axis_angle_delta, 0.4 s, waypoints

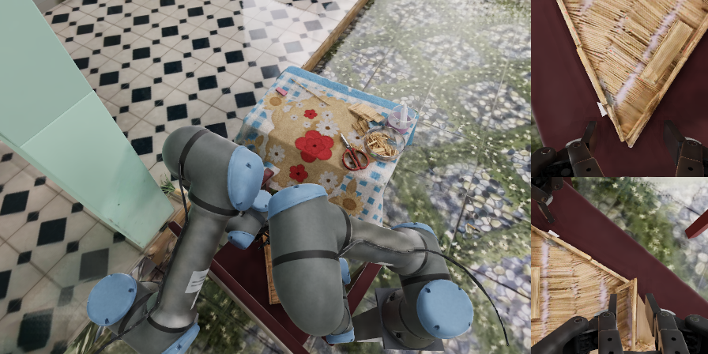R 228 -87 -190, 48 -10 -87, 2 -99 13, 29. L 320 43 -223, -3 -2 -100, -64 77 0, 65. Camera -101 5 945, 52 3 -86, 3 -100 -2

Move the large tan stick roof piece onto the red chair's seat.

right position: 0.0 0.0 6.0; gripper: 3.0
left position: 0.0 0.0 6.0; rotation: -0.64 0.77 0.00 8.1; gripper: 6.6
